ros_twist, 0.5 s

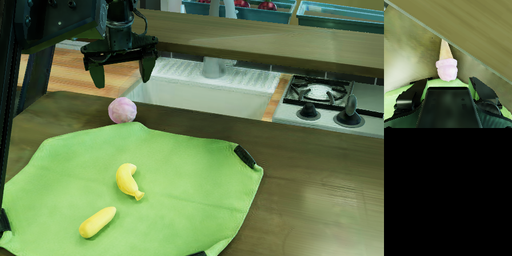R 478 126 89, 30 16 -94, 57 -82 4, 55. Camera -151 -199 404, 82 29 -49, 34 -94 0

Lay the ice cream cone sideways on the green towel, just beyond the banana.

twist: {linear: {x: 0.009, y: 0.006, z: -0.029}, angular: {x: 0.02, y: 0.02, z: -0.02}}
gripper: {position: 0.056}
